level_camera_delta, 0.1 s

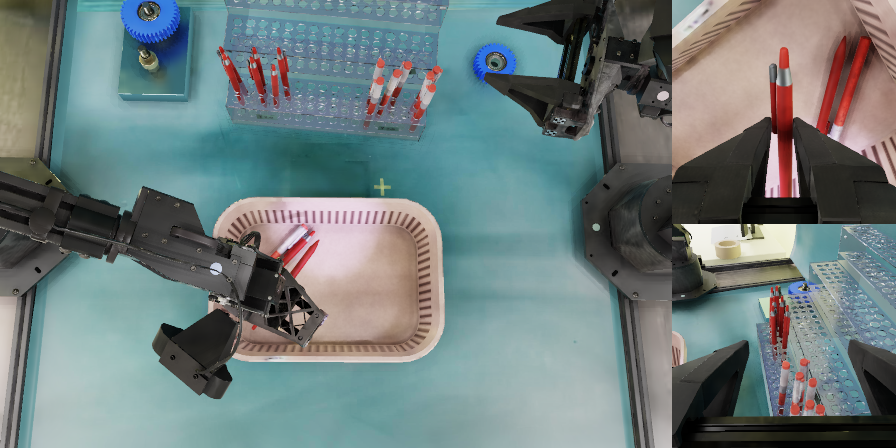R 188 524 305, -95 12 27, 27 0 96, 63. L -61 697 56, 10 100 -2, -80 9 60, 12. Camera 793, 2 98 21, 100 -2 0

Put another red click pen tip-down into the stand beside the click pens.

R500500500500500500501 L498456533474458474488
